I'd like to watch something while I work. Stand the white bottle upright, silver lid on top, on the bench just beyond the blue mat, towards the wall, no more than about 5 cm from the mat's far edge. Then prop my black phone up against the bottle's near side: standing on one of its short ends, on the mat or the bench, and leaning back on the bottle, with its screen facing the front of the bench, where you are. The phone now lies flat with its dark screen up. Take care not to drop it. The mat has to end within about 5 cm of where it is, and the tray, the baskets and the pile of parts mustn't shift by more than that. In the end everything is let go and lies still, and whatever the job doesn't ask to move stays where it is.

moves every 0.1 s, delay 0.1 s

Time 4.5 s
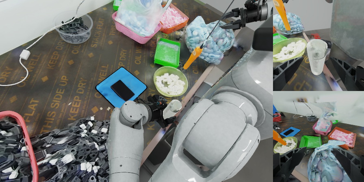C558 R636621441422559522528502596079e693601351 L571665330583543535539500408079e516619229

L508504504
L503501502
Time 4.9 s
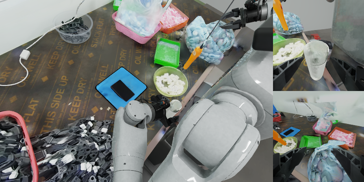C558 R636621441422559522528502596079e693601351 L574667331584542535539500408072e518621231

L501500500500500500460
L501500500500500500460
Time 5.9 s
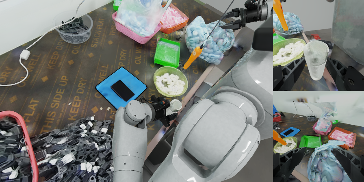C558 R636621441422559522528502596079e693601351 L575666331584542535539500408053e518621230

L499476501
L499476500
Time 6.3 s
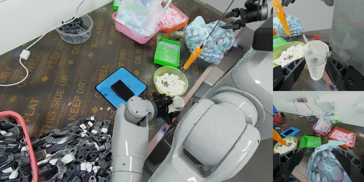C558 R636621441422559522528502596079e693601351 L575659331583542535539499408053e516619230

hold
hold
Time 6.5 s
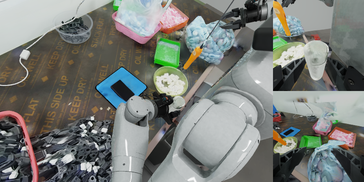C558 R636621441422559522528502596079e693601351 L575658331583542535539500408053e516619230

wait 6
L491497506500496500490
L484494512500492500490
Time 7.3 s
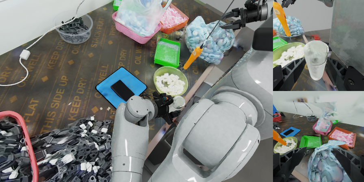C558 R636621441422559522528502596079e693601351 L574658331583542536540500408053e516618229

L468491523500485500490
L457487531500479500490
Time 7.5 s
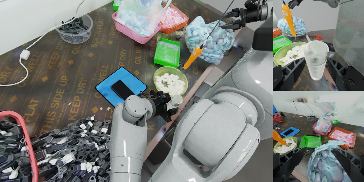C558 R636621441422559522528502596079e693601351 L570656335581542542547500412053e516617229

L447489537500476501490
L446490538500476501490e512510500
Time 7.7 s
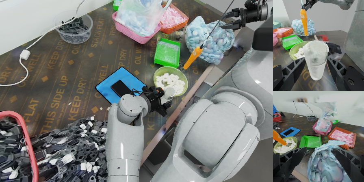C558 R636621441422559522528502596079e693601351 L560653342573542555560499420053e516616228

L444493539500475501490e516518504
L444493540500474500490
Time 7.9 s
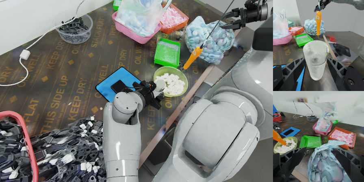C558 R636621441422559522528502596079e693601351 L549651350562543566573500432053e518618228

L444495539500474500490
L444496540501474500490
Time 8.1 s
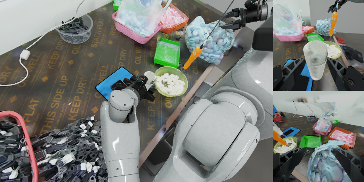C558 R636621441422559522528502596079e693601351 L538650358548543576585499447053e521623230

L444498540501475500490
L444500539501475500490
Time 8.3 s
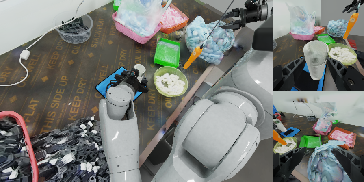C558 R636621441422559522528502596079e693601351 L526650366533543584593500464053e523627234

L445503539501475500490
L447506540500475499490
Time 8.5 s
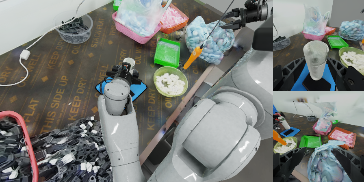C558 R636621441422559522528502596079e693601351 L514650374517542589598500482053e525633240

L449510539500476499490e518528547
L451513538501477500490e519524550
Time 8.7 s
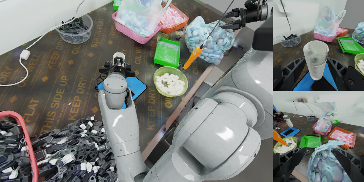C558 R636621441422559522528502596079e693601351 L503652381500543590600500500053e528638248

L462519530500484499490
L472523523500490499490
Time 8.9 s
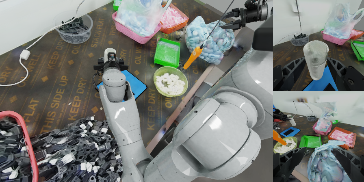C558 R636621441422559522528502596079e693601351 L493654388487542590599500515053e531642257

L481523514500494500490
L490523509
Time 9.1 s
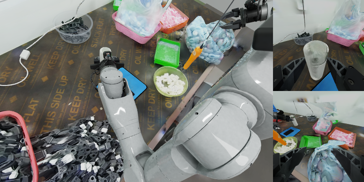C558 R636621441422559522528502596079e693601351 L488659392481542589598499521053e532644262

L496519504
L499515502
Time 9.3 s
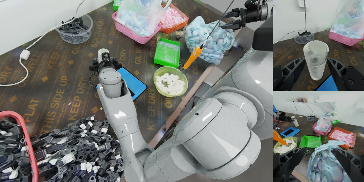C558 R636621441422559522528502596079e693601351 L486663393480542589598499522053e532644264

L502509501
L502505501
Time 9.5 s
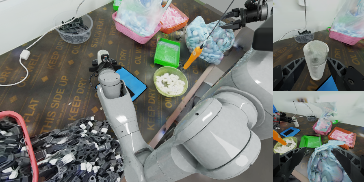C558 R636621441422559522528502596079e693601351 L485665393480542588597499522053e532644264

L502501501
L501501501
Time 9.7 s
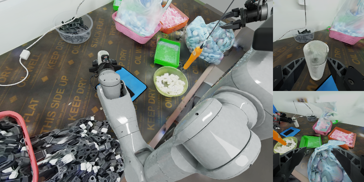C558 R636621441422559522528502596079e693601351 L485666393480542588598499522053e532644264

L501501501
L501501501
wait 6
L500500500500500500527
L500500500500500500527
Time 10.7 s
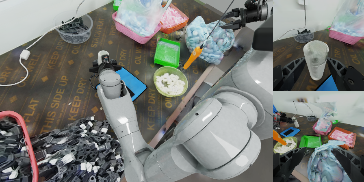C558 R636621441422559522528502596079e693601351 L486666394480542588598499522055e532644264

L500500500500500500522
L501501500500500500505
